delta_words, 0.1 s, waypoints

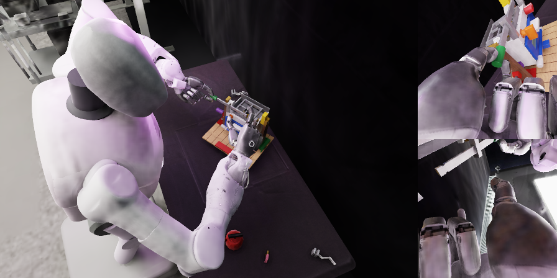R 109 809 658, -12 15 98, -86 47 -17, 68, tips -61 -55 199, -58 -135 199, -27 -77 96, -7 -80 91, 11 -88 81. L 6 849 795, 89 4 -45, -8 100 -6, 13, tips -45 84 190, -45 106 191, -27 77 97, -6 80 92, 12 87 83. Camera 1063, -1 83 56, 100 1 0

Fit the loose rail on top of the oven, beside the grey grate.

R right 11 up 4 near 8 tipaway 6 cw 2 tipleft 14 open 3t500499500i500500500m500500500r500500500l500500500 L right 9 near 8 tipaway 0 close 13t500500500i500500500l500500500
